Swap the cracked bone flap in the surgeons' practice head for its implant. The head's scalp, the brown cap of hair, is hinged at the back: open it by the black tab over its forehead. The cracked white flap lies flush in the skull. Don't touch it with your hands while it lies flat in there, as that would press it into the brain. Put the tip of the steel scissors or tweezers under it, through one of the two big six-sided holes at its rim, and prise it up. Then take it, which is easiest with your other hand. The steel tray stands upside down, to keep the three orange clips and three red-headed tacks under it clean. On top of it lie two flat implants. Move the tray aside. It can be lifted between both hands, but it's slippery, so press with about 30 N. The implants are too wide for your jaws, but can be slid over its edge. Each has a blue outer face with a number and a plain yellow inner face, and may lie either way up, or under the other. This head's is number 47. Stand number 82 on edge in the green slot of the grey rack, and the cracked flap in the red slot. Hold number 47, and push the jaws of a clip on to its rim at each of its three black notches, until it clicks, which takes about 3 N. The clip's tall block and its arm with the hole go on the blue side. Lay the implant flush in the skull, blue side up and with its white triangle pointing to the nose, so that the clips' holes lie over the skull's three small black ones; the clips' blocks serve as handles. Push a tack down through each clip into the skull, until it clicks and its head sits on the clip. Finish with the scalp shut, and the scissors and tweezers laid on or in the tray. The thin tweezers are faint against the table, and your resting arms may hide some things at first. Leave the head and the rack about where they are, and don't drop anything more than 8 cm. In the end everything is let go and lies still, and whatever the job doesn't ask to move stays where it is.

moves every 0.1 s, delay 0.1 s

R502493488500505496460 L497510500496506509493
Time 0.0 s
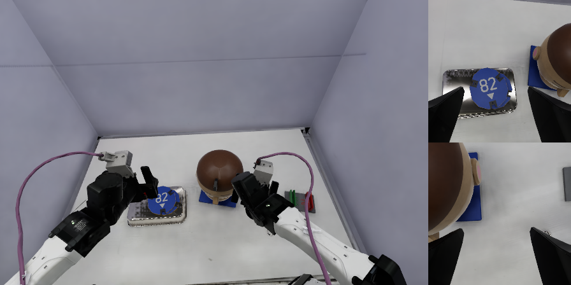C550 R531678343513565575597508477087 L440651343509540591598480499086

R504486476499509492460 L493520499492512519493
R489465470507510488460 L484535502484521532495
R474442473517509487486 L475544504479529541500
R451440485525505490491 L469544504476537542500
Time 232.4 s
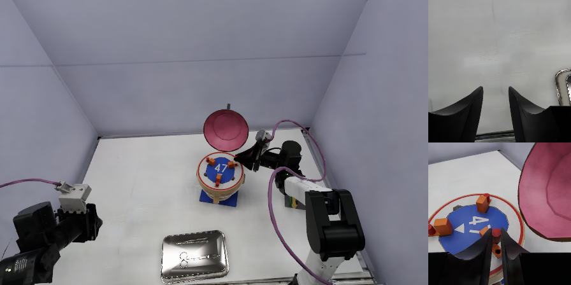C550 R518664375407500537537502593011 L405664314503564577600500495035

R500498499
hold
hold
hold
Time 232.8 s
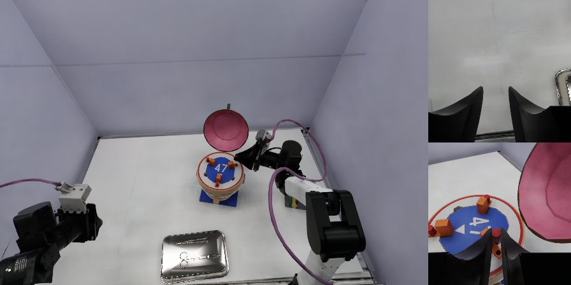C550 R518663375407500537537501593011 L405664314503564577600500495035

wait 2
R501504500
R502508500500500500490
R503510500
R502513500
R501517500
R500522499497500500490
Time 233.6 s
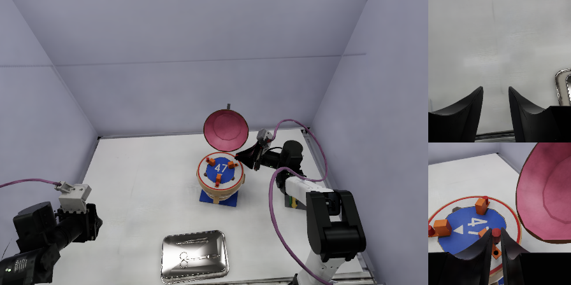C550 R518662376407499538538498593011 L405664314503564577600500495035

R500523499496500500490
R500524499494500500490
R500525499494500500490
R500526499493500500490
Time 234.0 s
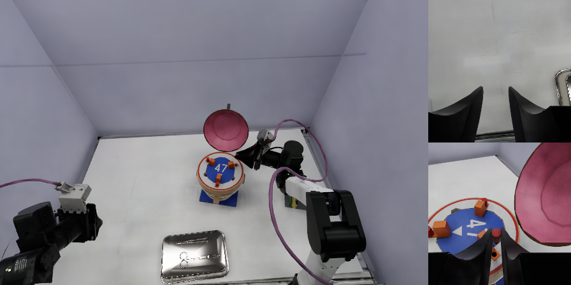C550 R518661376407497537538496593011 L405664314503564577600500495035

R500526499493500500490
R500526499493500500490
R500524498493500500490
R500515498496500500490
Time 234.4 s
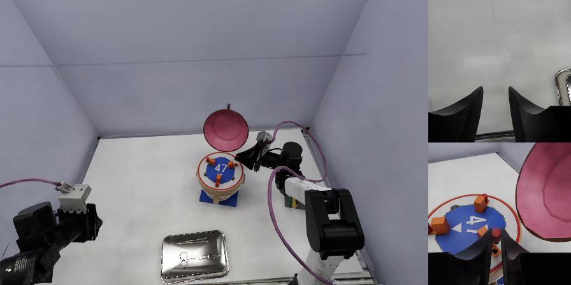C550 R518665376407499538538499593011 L405664314503564577600500495035

R500504499
R500498500
R500497500
R500497500
R500497500
R500498500
R500498500
R500498500
hold
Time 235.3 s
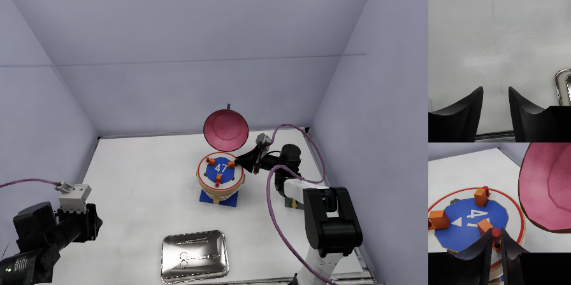C550 R518668375407500538538501593011 L405664314503564577600500495035

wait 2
R500501500
R500503501
R500507501
R500510500
R500515500
R500519500
